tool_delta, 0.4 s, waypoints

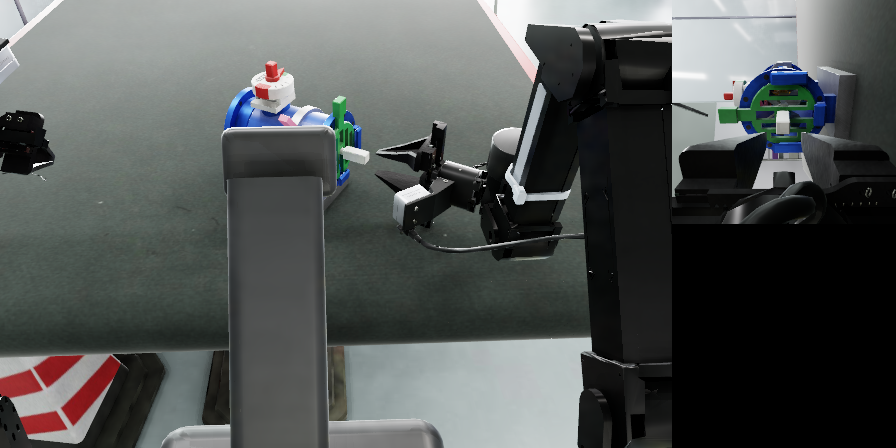R 60 412 598, -88 0 48, -1 100 -1, 33. L -346 306 466, 14 76 63, -97 -1 23, 59. Camera 507, -1 66 75, 100 1 0

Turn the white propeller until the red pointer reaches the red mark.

R499499540500499505501 L500500500500500500501
